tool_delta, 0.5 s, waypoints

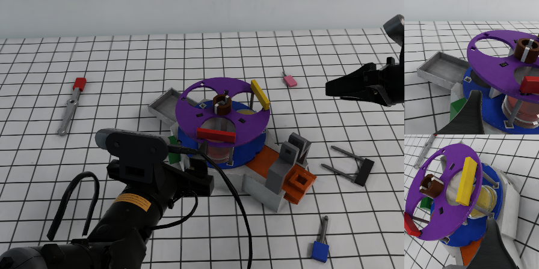R 211 406 423, -76 52 40, 65 61 45, 51. L -43 420 324, 30 26 92, 95 -12 -28, 73. Camera 581, -2 77 63, 100 2 0

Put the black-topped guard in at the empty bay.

R490506489496508551511 L496467496487506483501
